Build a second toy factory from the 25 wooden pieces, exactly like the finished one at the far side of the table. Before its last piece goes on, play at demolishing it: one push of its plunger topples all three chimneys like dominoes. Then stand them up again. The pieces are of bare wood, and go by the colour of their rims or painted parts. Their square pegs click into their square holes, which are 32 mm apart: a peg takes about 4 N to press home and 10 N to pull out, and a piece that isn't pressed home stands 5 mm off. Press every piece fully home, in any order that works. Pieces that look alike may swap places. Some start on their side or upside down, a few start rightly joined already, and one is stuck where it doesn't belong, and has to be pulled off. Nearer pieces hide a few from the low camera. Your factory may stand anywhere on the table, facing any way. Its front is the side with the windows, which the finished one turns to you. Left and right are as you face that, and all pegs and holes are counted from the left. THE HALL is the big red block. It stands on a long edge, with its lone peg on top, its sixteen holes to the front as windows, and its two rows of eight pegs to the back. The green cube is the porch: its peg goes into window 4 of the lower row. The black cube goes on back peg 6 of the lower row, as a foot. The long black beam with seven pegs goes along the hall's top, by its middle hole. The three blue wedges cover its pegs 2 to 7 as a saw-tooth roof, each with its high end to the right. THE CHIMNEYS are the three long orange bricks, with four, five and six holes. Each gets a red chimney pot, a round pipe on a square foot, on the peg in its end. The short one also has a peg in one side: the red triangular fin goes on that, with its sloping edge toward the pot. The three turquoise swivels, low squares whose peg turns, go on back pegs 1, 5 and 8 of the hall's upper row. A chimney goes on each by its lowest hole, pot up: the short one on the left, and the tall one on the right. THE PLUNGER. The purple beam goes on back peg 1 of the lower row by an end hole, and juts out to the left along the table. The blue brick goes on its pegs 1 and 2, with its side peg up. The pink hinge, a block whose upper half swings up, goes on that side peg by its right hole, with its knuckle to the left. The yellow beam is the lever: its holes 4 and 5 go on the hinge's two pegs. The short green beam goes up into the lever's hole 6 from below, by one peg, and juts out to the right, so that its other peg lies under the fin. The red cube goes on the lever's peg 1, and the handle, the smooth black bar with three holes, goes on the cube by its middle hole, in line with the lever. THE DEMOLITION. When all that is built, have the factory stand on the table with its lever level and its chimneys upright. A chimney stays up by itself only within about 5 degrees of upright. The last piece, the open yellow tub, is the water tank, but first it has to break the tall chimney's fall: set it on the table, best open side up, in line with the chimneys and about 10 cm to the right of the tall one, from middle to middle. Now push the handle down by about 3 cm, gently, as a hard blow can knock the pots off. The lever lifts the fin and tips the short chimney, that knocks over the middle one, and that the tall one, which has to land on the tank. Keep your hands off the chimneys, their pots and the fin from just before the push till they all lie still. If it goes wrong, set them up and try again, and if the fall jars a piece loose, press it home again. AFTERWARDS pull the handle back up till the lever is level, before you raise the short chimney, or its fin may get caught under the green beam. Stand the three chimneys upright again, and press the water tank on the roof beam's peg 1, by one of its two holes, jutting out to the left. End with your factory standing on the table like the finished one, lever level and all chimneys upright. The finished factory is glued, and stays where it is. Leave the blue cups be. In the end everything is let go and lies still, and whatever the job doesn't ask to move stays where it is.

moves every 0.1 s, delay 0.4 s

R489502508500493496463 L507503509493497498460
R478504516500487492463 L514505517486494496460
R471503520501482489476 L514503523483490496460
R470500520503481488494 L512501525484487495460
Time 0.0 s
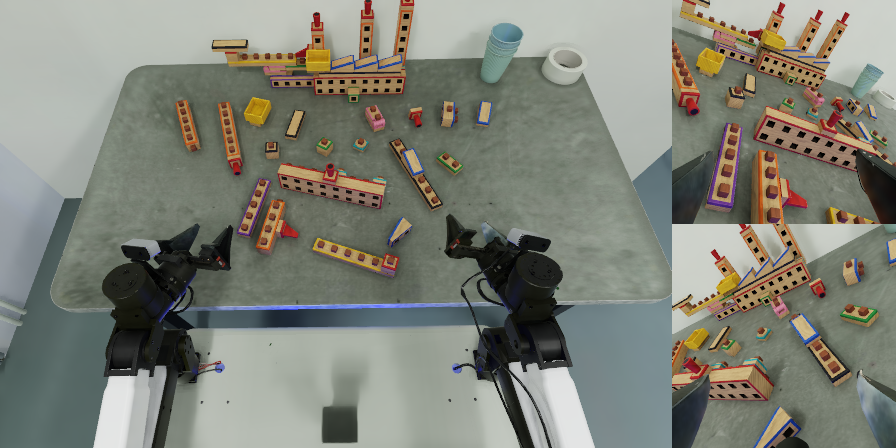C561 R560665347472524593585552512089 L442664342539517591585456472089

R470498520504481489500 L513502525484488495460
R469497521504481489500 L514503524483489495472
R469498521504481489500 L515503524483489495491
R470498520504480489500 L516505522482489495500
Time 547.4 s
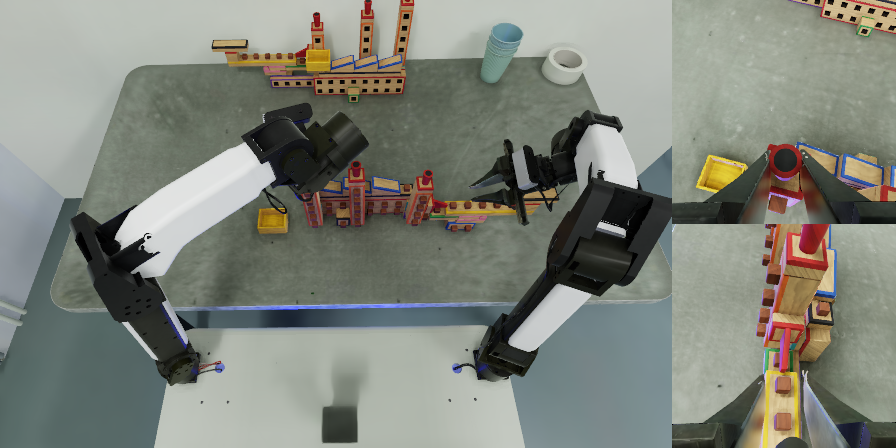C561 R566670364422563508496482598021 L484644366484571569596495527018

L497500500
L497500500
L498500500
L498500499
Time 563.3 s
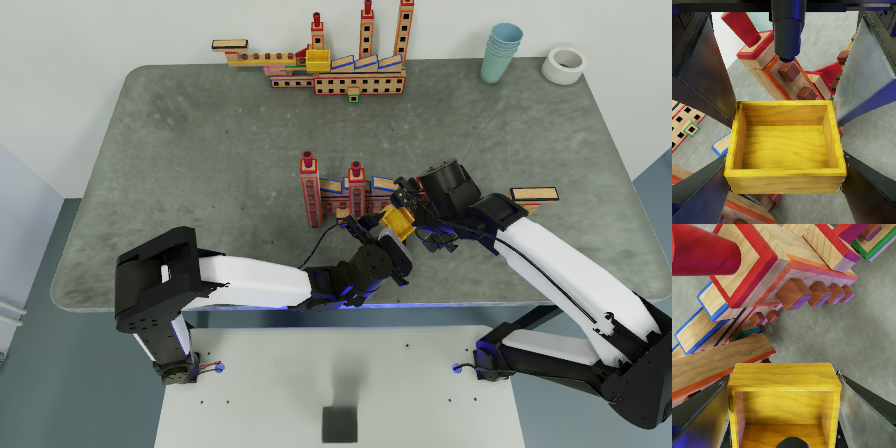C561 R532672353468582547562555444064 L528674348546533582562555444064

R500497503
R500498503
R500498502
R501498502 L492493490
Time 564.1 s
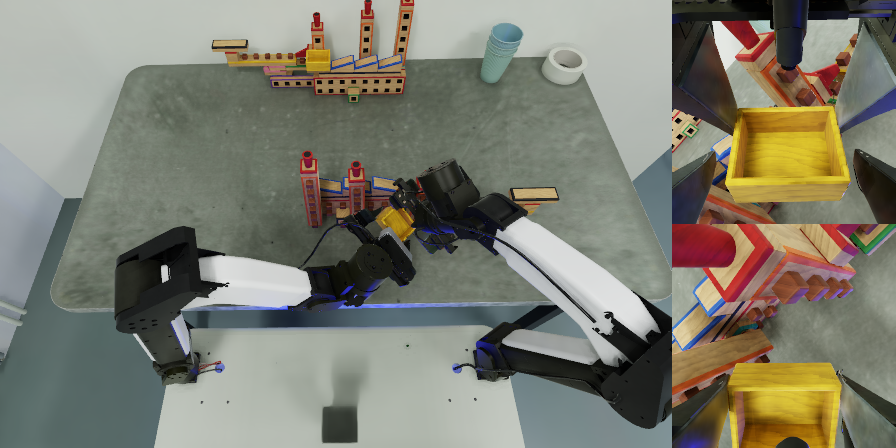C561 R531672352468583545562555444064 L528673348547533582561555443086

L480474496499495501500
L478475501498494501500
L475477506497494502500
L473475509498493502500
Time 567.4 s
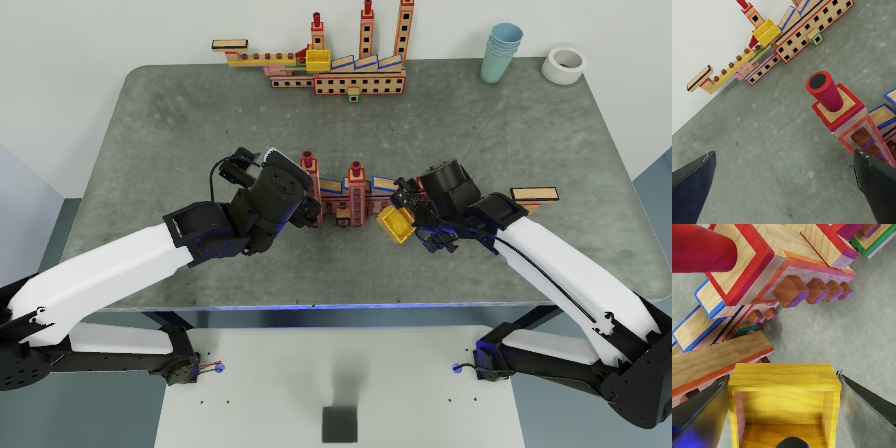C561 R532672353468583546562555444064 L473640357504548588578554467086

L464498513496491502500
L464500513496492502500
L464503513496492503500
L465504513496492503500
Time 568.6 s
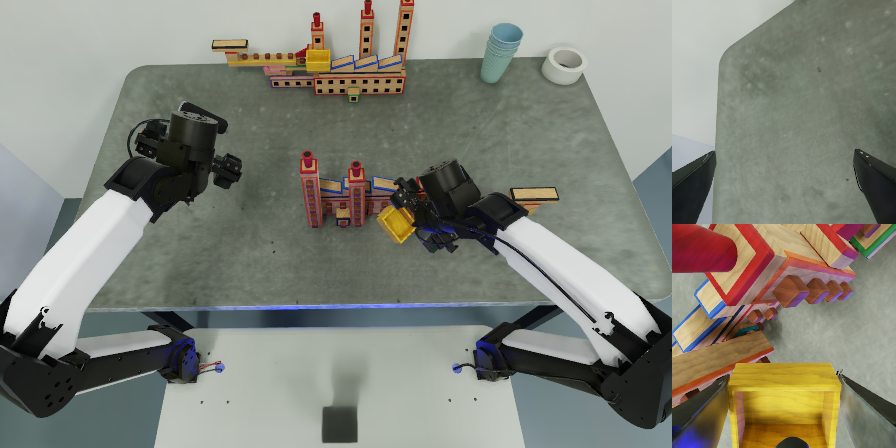C561 R532672353468583546562555444064 L432644372470558575583555491086

L484533508499497501500
L491519506
L497506504
L501499502
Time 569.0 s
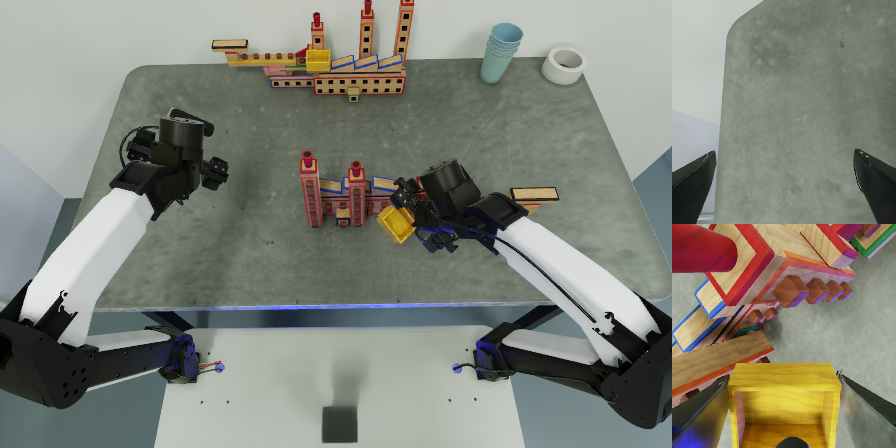C561 R532672353468583546562555444064 L422654375463560570583556496086

L500501501
R499485500
R499470500
R500471499501500499490
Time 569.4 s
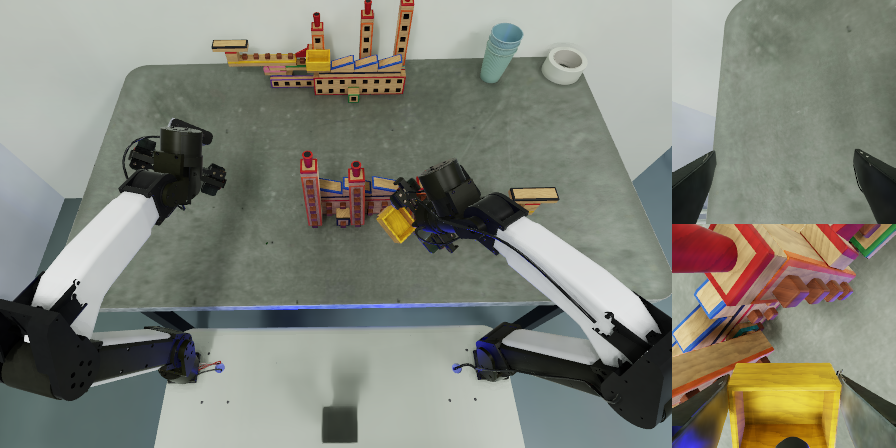C561 R532672353468583546562555444064 L419660377461560569583556498086

R501475498501497497490
R501472500501495495490
R499470503502494495490
R499478506504491491490
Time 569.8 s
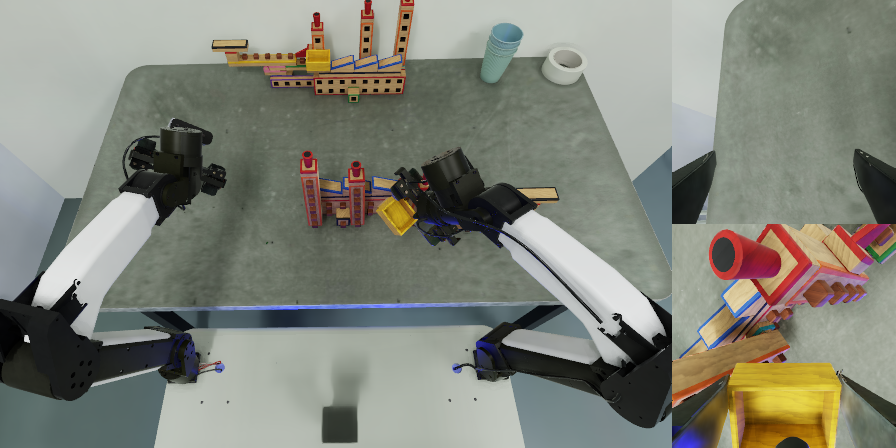C561 R531664354467582548561557445064 L419660377461560570583556498086

R498485509506487488490
R497489512507485486490
R497490513508484486490
R497492513508484486490
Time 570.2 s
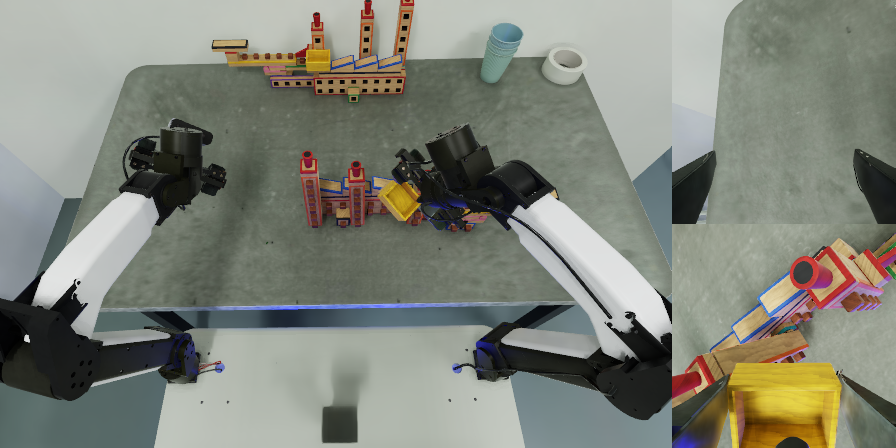C561 R530653355468581549567556451064 L419661377461560570583556498086

R496492514508484486490
R496492515507484486490
R496493515507484485490
R497494515507484485490
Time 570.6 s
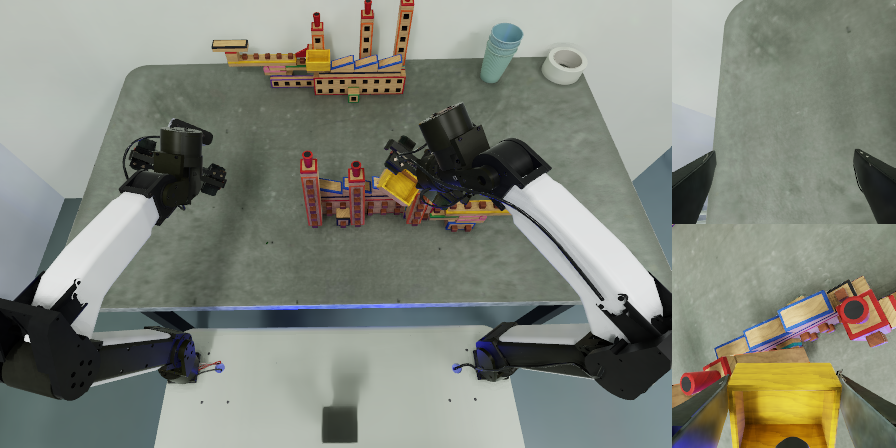C561 R529647360471580552582549470064 L419661377461560569583556498086

R498494516506485485490
R498495517505485485490
R499497517505485484490
R499499517504484483490
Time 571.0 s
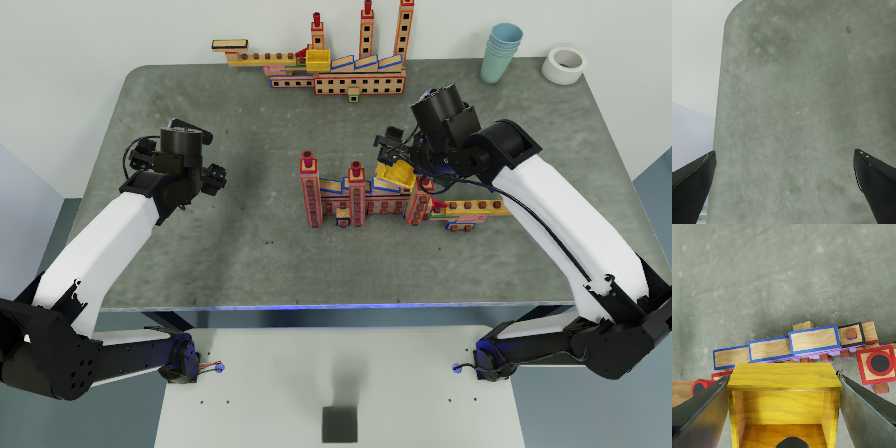C561 R527644366474579555593537491064 L419661377461560569583556498086

R500500518503484483490
R501503519501485483490
R503506520499486483490
R506514521495487483490
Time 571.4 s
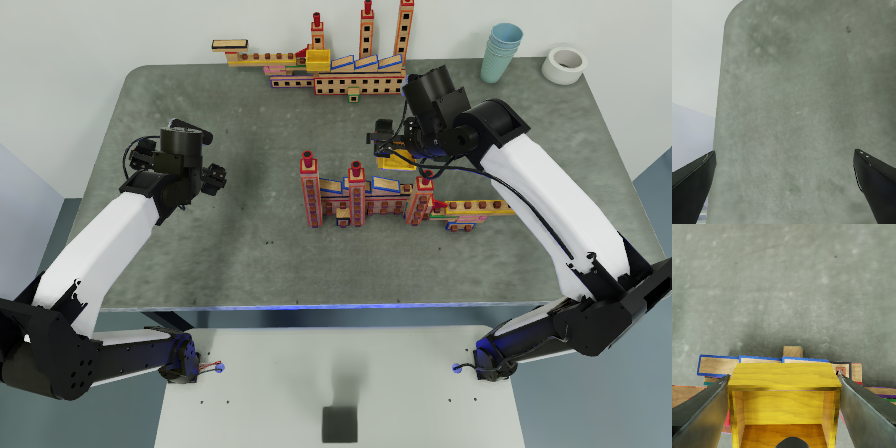C561 R526641373477579556597520512064 L419661377461560569583556498086

R509520521492488483490
R514528517486493487490
R518533512482497490490
R512525504486499495490
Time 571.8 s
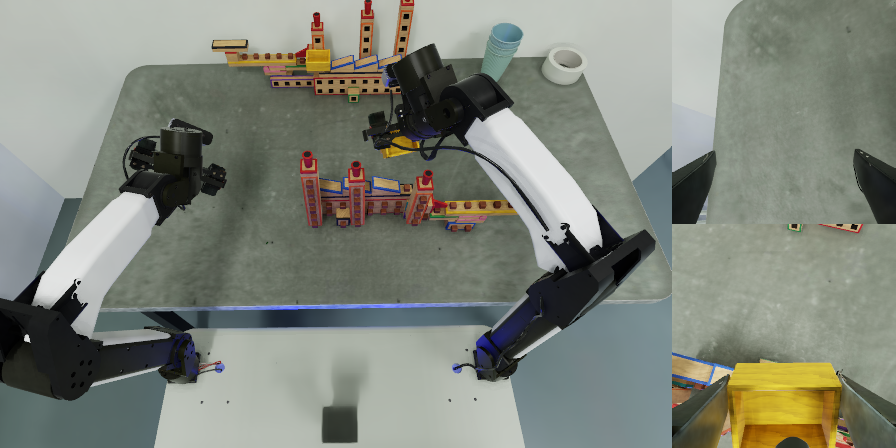C561 R526641380482581555596502528064 L419661377461560569583556498086

R510524498486503498490
R510523497484507500490
R515528495482512501490
R515529490481515502490
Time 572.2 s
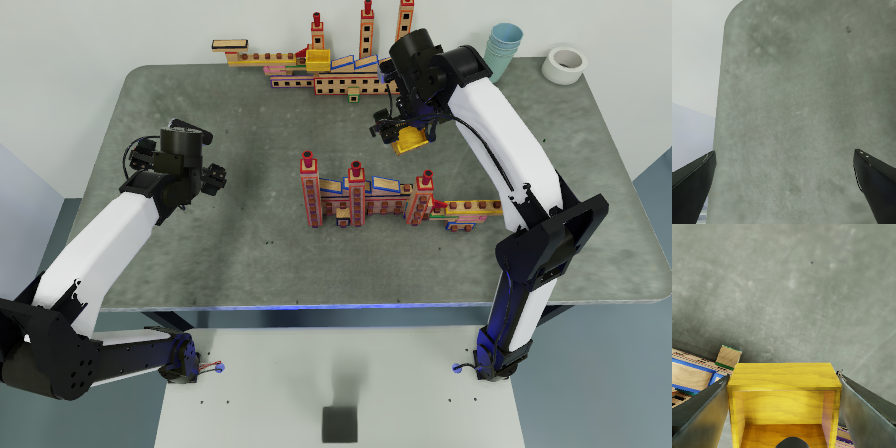C561 R533650388495591542592488536064 L419661377461560569583556498086

R512523488483516504490
R511522488484517504490
R510522488485516503490
R507520489487514503490
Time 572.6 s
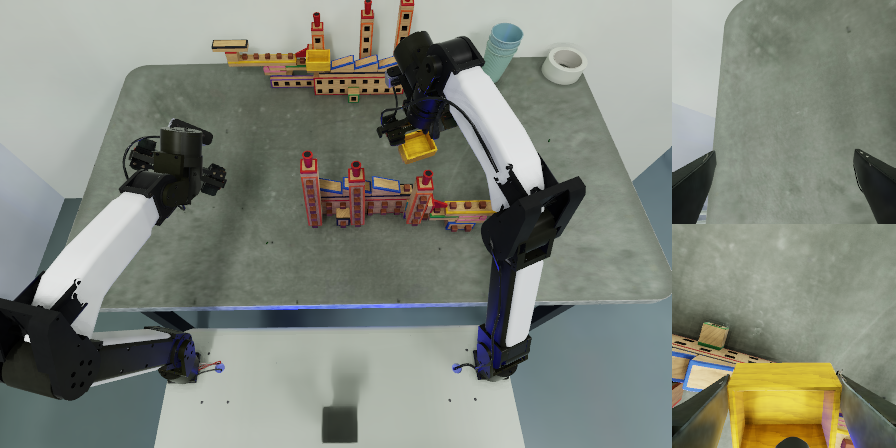C561 R538658388500597526595492529064 L419661377461560569583556498086

R505517490489512502490
R502512492492508502490
R499511493494504501490
R497511494496502501490
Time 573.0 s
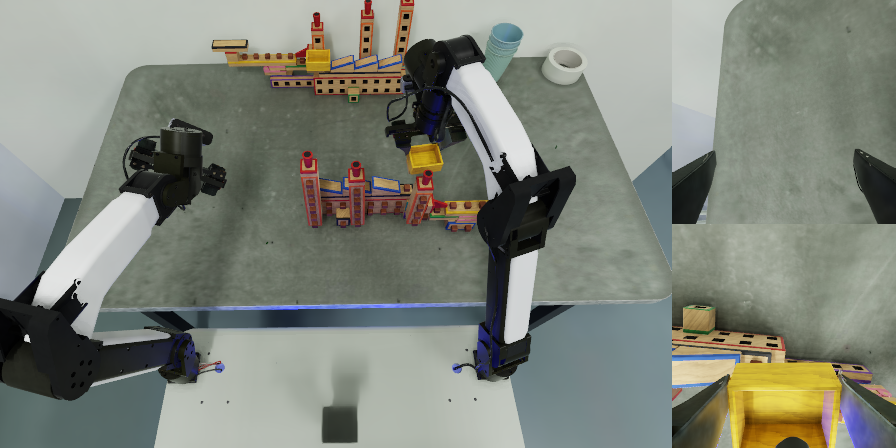C561 R543665386501600509599497511064 L419661377461560569583556498086

R496511495497502501490
R494509496
R494508496
R494508496
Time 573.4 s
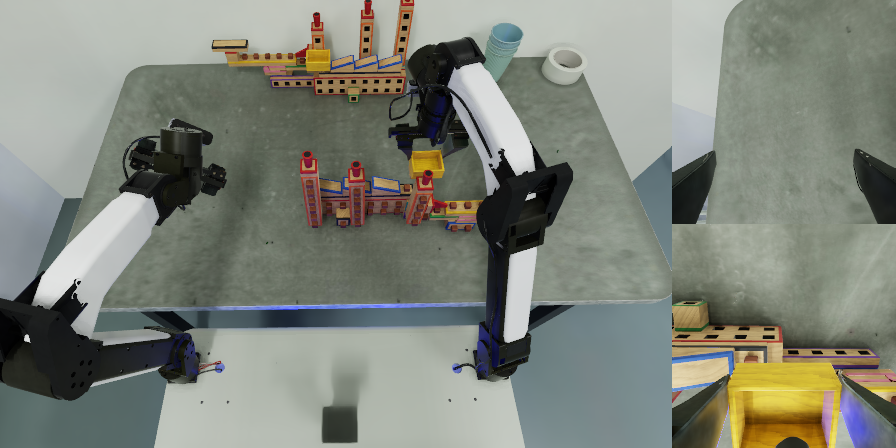C561 R544668384501600503600499504064 L419661377461560569583556498086

R495509496
R494508496
R495506496
R496504496
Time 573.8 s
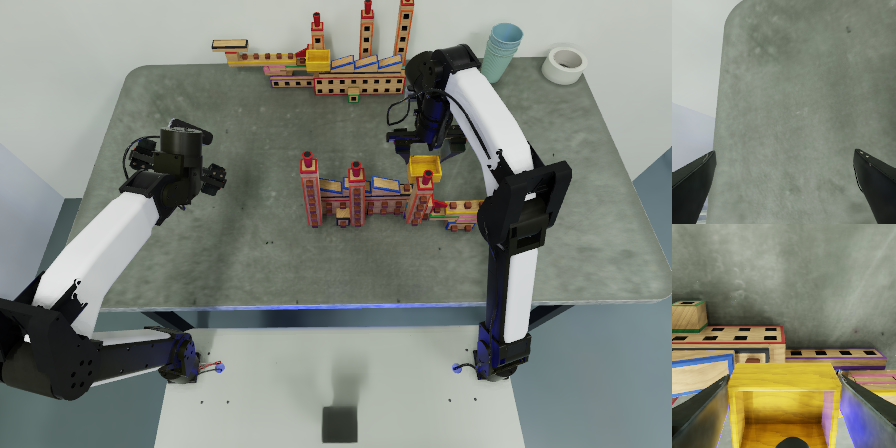C561 R544671384501600502600498503064 L419661377461560569583556498086

R497503496
R497503496
R497503496
R497503496
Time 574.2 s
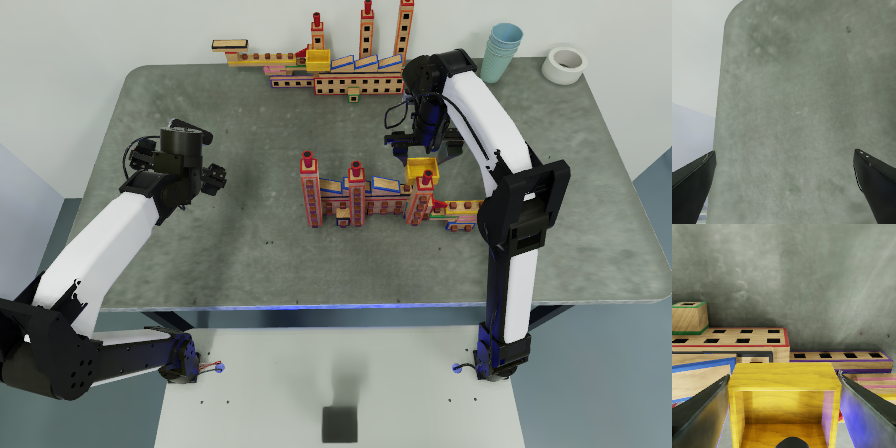C561 R543672384501600503600499503064 L419661377461560569583556498086

R498502497
R499501498
R500501498
hold
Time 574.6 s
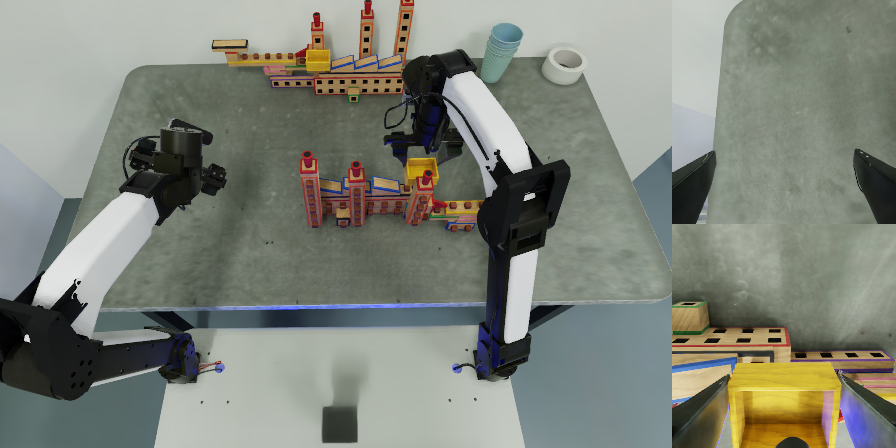C561 R543673384501600502600499502064 L419661377461560569583556498086

hold
hold
R499504500
R499506500
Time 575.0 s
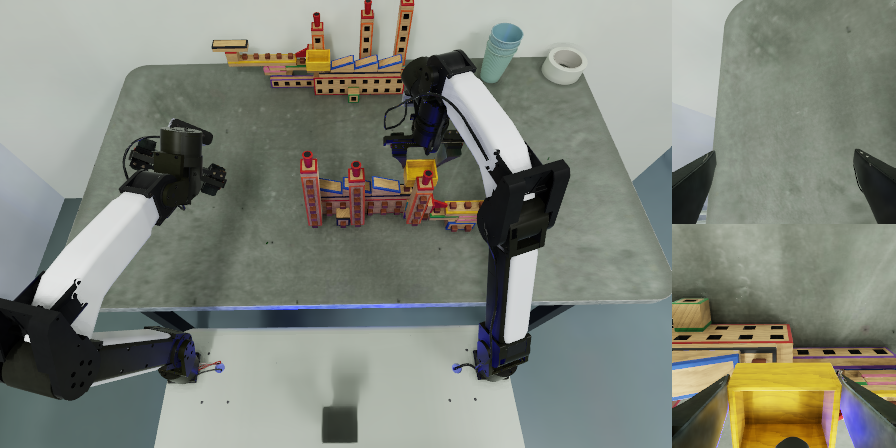C561 R542673383500600501600500502064 L419661377461560569583556498086

R499505501
R498505502500499501490
R498506502
R498505501
R498506501
R498506501
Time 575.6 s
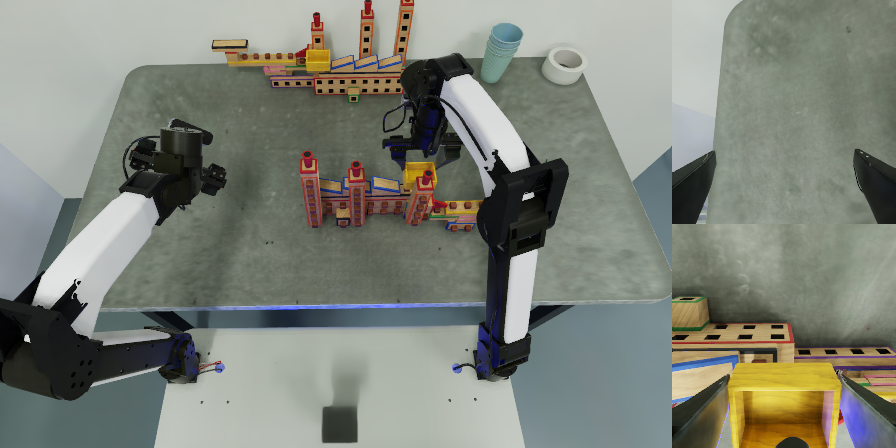C561 R542675383501600500600499502064 L419661377461560569583556498086

R498504502
R499502502
hold
hold
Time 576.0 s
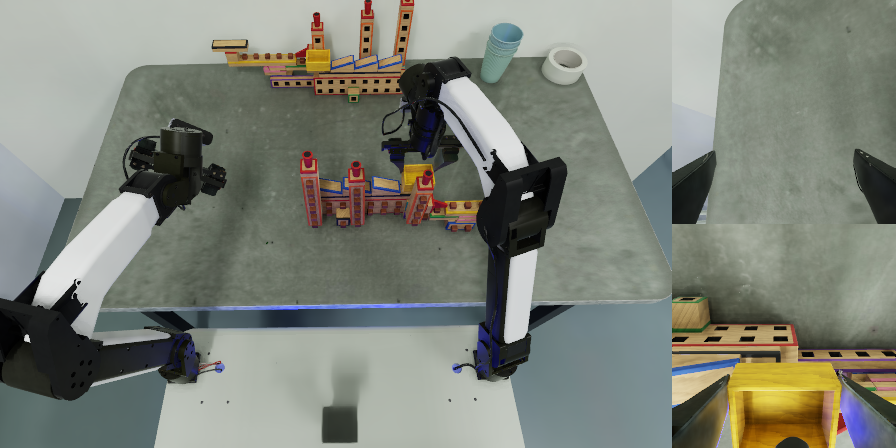C561 R541677382500600499600500502064 L419661377461560569583556498086

hold
R500501501
R500502501
R500502501
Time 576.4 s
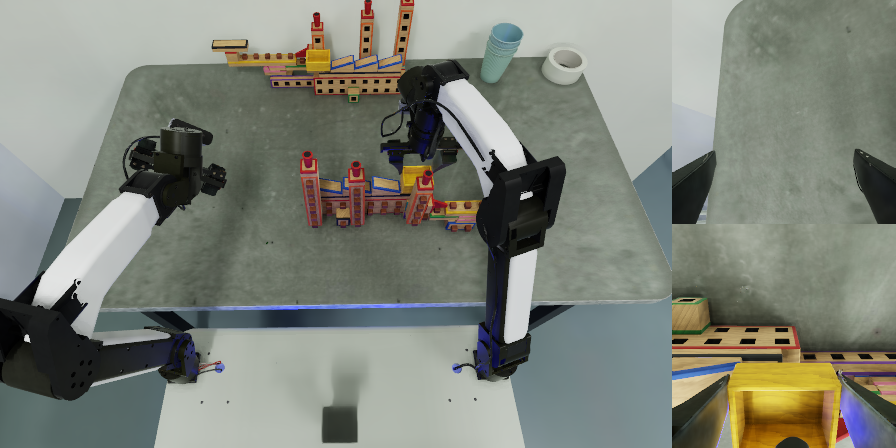C561 R541678383500600499600500503064 L419661377461560569583556498086

R500503500
R500503500
R500503500
hold
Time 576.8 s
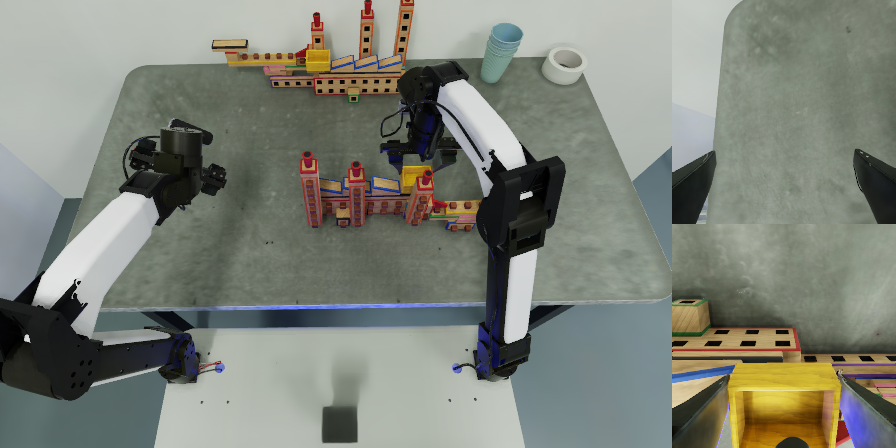C561 R541678383500600500600500503064 L419661377461560569583556498086

hold
R500502500
R500503500
R500505500499500499490
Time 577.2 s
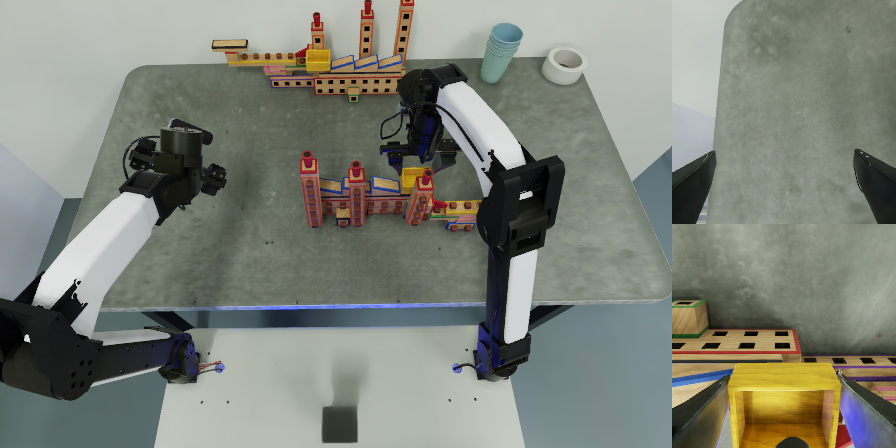C561 R541680383500600500600500503064 L419661377461560569583556498086

R501507500
R501508500
R501509500
R501509499499499498490
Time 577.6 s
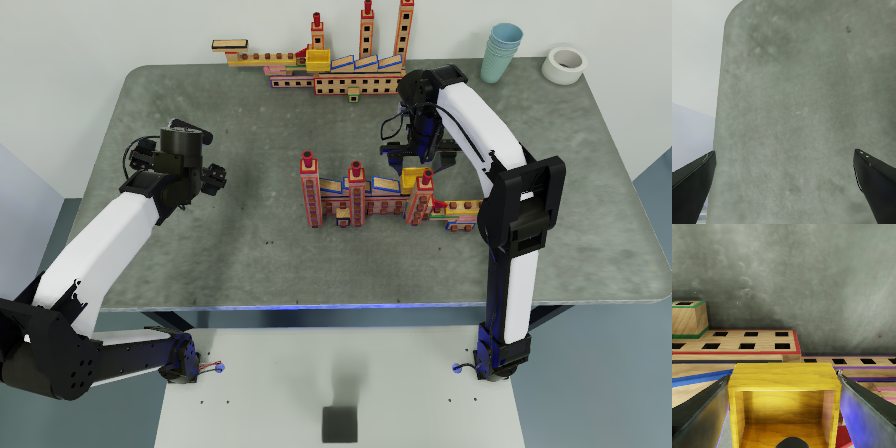C561 R541680383500600500600500503064 L419661377461560569583556498086

R501509499
R501511498498500497490
R501513498498500497490
R501514497498500497490
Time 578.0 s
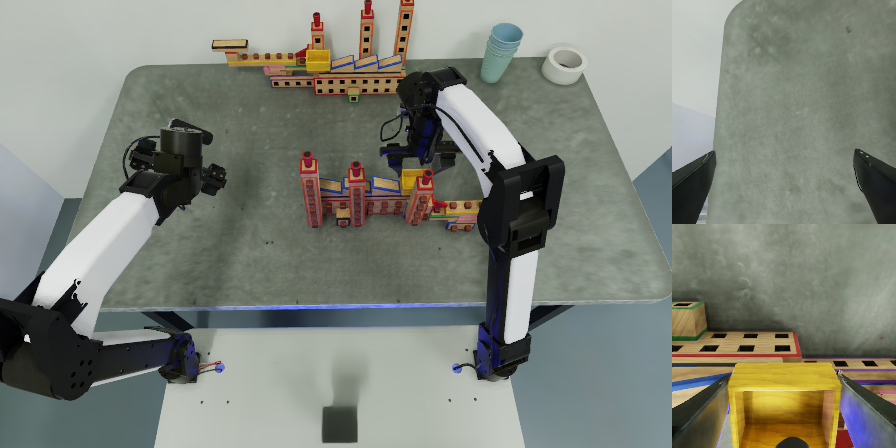C561 R541681383500600500600500503064 L419661377461560569583556498086

R502516497497500496490
R503518497496500496490
R500500500500500500490
hold
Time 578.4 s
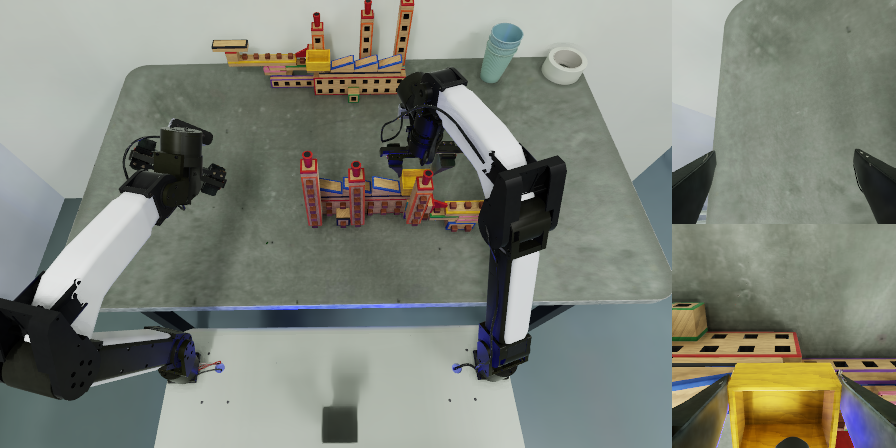C561 R541681383500600501600500503064 L419661377461560569583556498086

R499502499
R499503499
R499503499499500499524
R500503499499500499524
R500502499499500500520
R502499501
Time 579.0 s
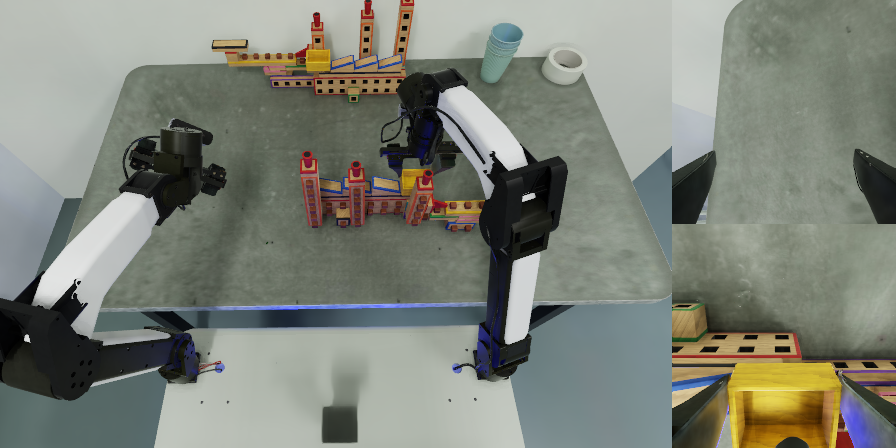C561 R541681383500600502600500503064 L419661377461560569583556498086

R502498501
R502498501
R501498501
R504482500501500500500
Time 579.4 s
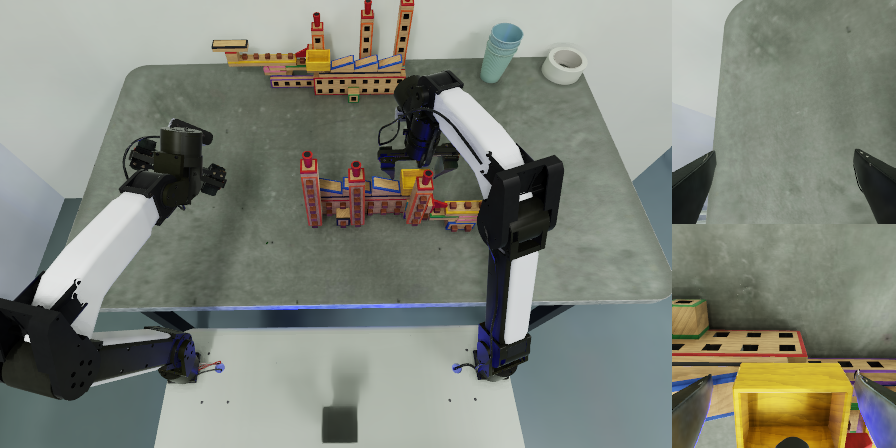C561 R540682382500600500600500504086 L419661377461560569583556498086

R508465499502501501500
R523460496505502502500
R536462492506503503500
R540472491507502503500
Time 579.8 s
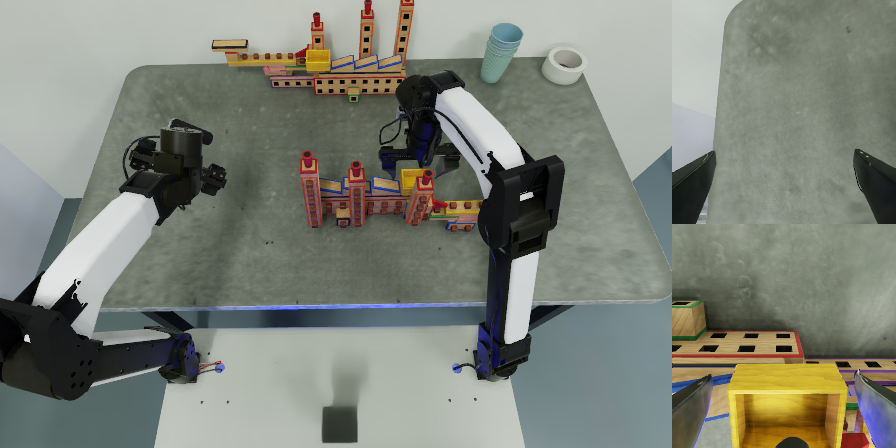C561 R541681382500600501600500503086 L419661377461560569583556498086

R536483489507501503500
R532488490508501503500
R520491496506501502500
R520492494507500502500
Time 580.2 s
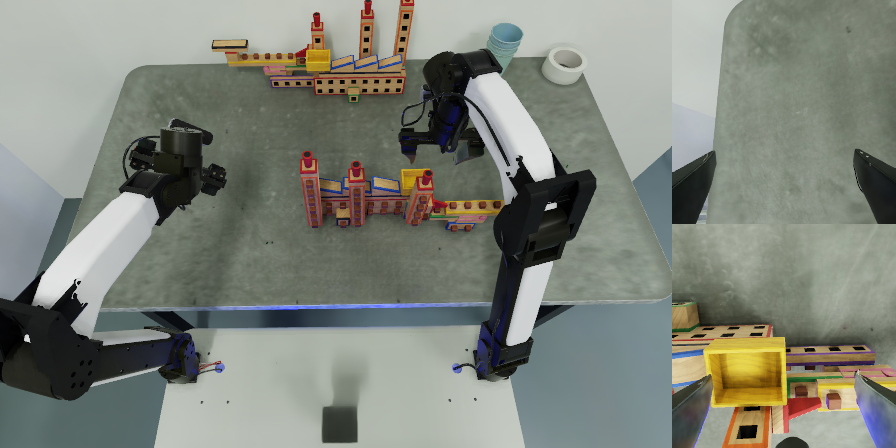C561 R549668382498600507600502499086 L419661377461560569583556498086

R525493489508500502500
R533488486510502501500
R521491493508501501500
R519494490508500500500
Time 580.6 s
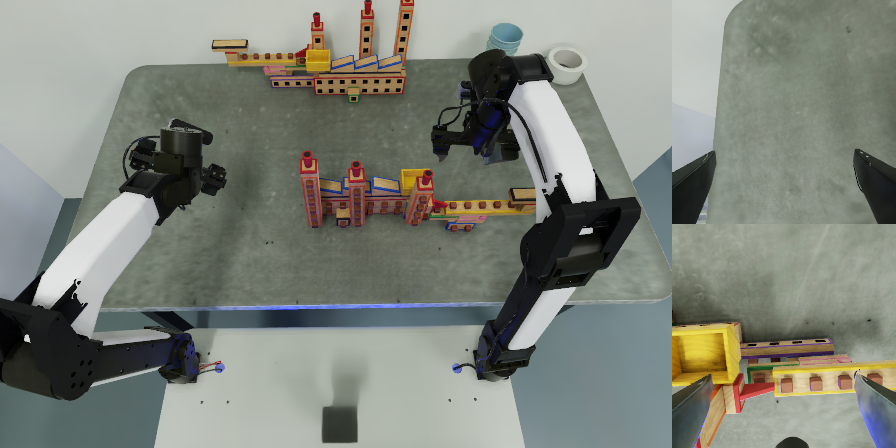C561 R562663378495599516600505496086 L419661377461560569583556498086

R523496485509501500500
R530492481512502499500
R520494489509500499500
R518497487509500498500
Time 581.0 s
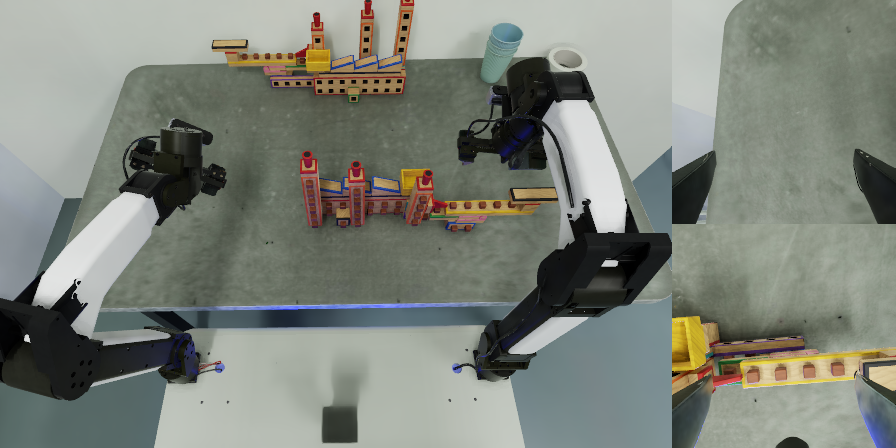C561 R573660373495597525599507493086 L419661377461560569583556498086

R520499482510501497500
R524497478512502496500
R517496486510500496500
R513499489508500496500
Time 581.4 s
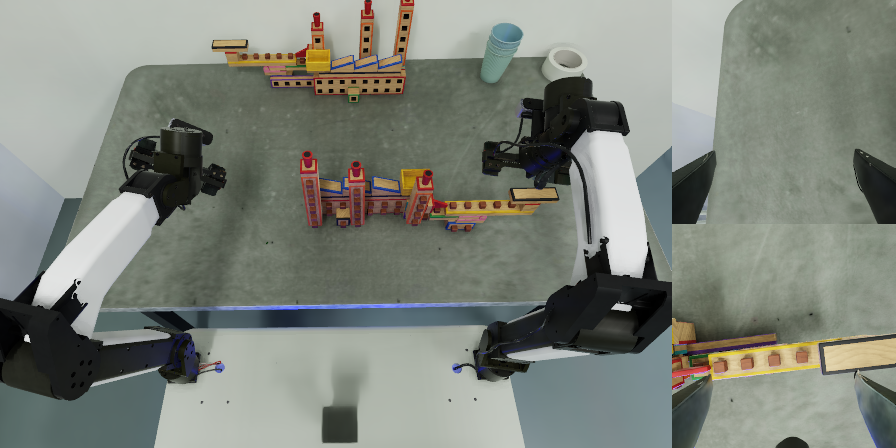C561 R582658367497594535599507490086 L419661377461560569583556498086

R511500489507500496500
R510500489507500497500
R508499492507500497500
R506499494506499498500
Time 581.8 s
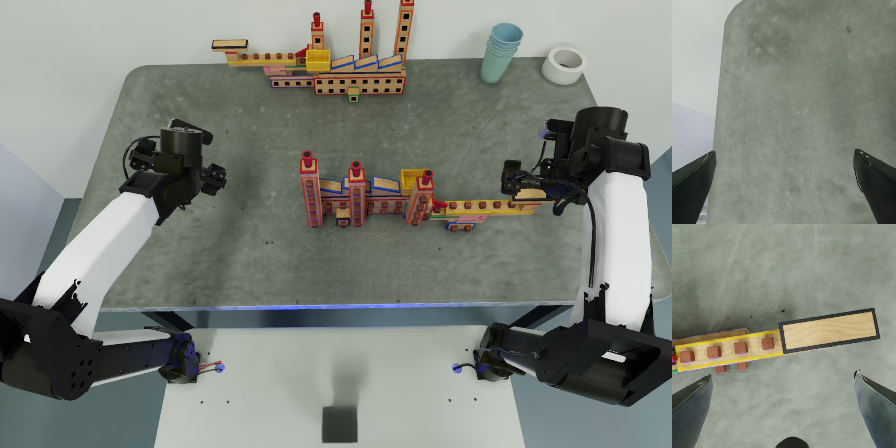C561 R590658359502590544599504487086 L419661377461560569583556498086

R505499496505499498500
R504499497504499498500
R504499497504499498500
R504498496504499498500
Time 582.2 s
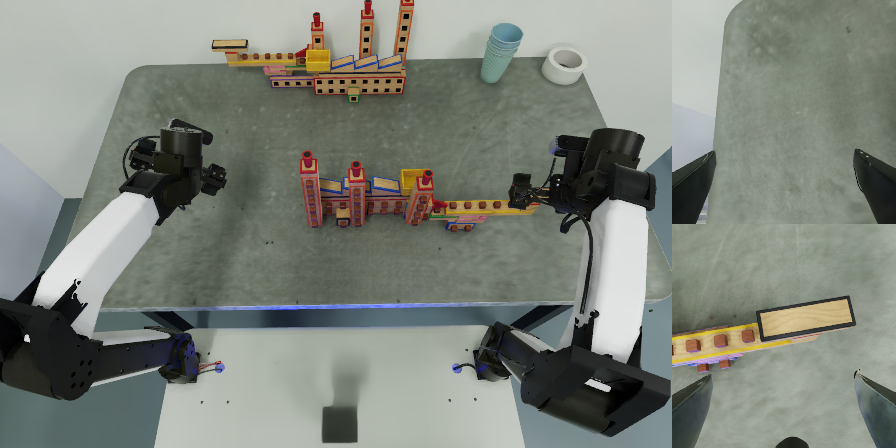C561 R594659354506586550599501485086 L419661377461560569583556498086

R504499496504499498500
R502499499503499499500
R500498501
R499498503
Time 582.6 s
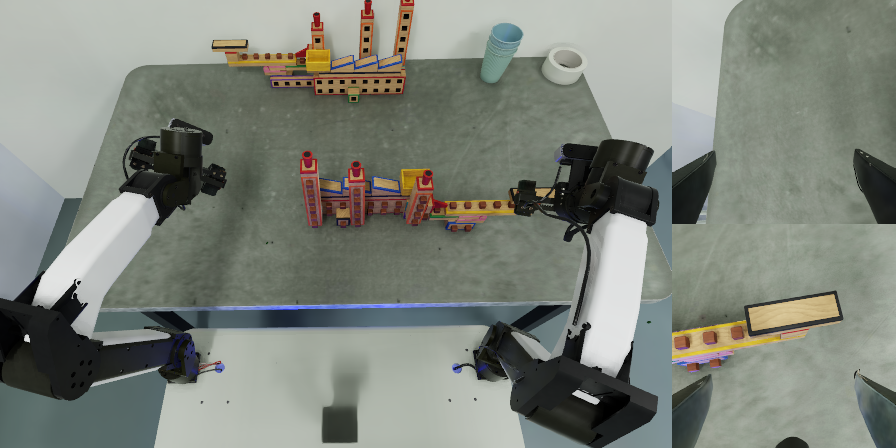C561 R596659352508584553599500485086 L419661377461560569583556498086

R499498502
R499498502
R499498502
R499498502
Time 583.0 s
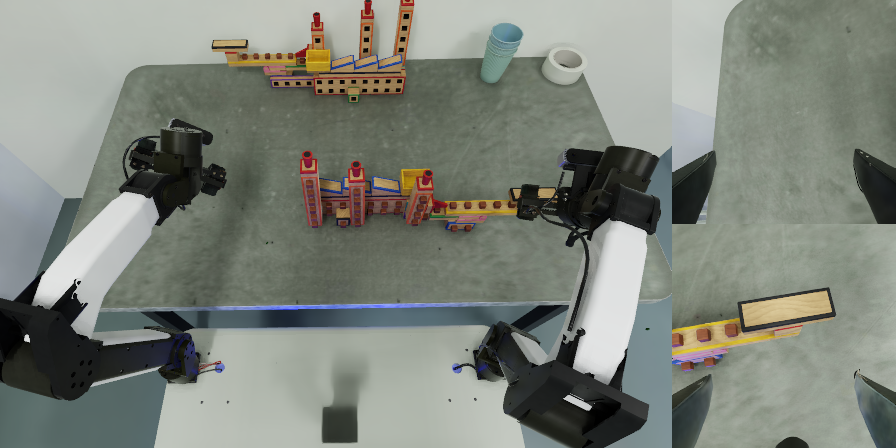C561 R597660351509584554599499484086 L419661377461560569583556498086

hold
hold
hold
hold
hold
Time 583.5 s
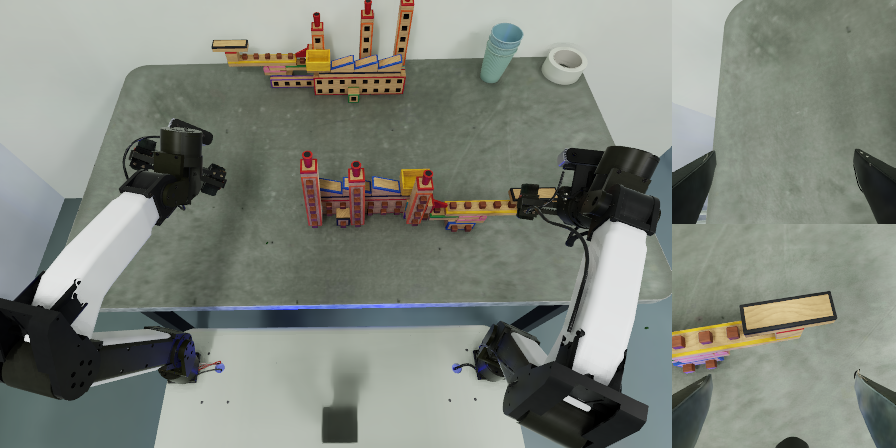C561 R597659351509583555599499485086 L419661377461560569583556498086

hold
hold
hold
hold
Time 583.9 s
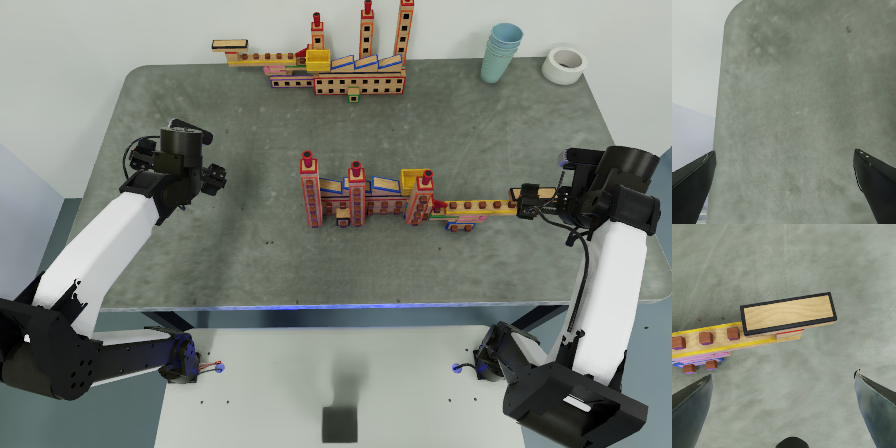C561 R597659351509583555599499485086 L419661377461560569583556498086

hold
hold
hold
hold
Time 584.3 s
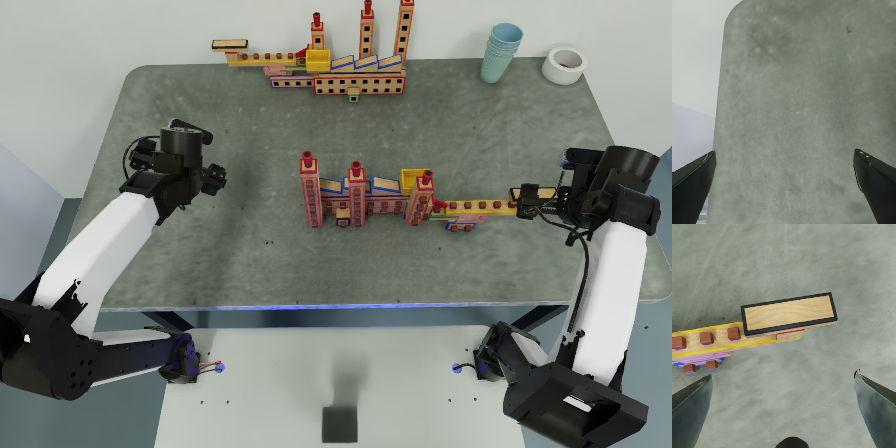C561 R597659351509583556599499485086 L419661377461560569583556498086

done
